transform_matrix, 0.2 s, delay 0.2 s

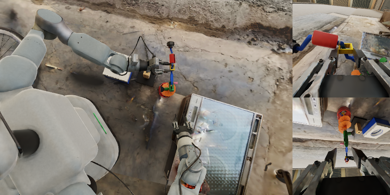R 456 -225 417, 40 58 -71, -83 56 0, 39. L 581 13 376, 80 -53 -27, -53 -85 9, 33. Camera 319 -126 1253, 6 9 -99, 83 -56 0
right matrix: -0.398 -0.826 0.398 0.456 -0.588 0.563 0.580 -0.225 -0.704 -0.003 -0.710 0.417; gripper: 0.039
left matrix: 0.275 -0.526 0.805 0.581 -0.071 -0.846 -0.529 0.013 0.959 0.088 -0.270 0.376; gripper: 0.033

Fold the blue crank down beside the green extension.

right matrix: -0.399 -0.826 0.398 0.456 -0.588 0.564 0.580 -0.225 -0.704 -0.002 -0.711 0.417; gripper: 0.040
left matrix: 0.368 -0.502 0.782 0.597 0.090 -0.818 -0.568 0.039 0.925 0.279 -0.256 0.358; gripper: 0.000
